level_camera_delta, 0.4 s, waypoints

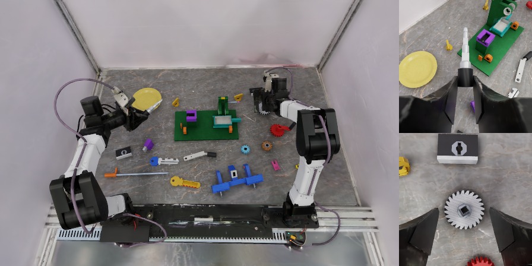R 273 929 651, -8 71 70, 99 0 12, 86. L -242 773 509, 73 30 62, 64 1 -77, 24. Camera 962, -3 88 48, 100 3 0

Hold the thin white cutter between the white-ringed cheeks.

R500515500500500500501 L500500500500500500477
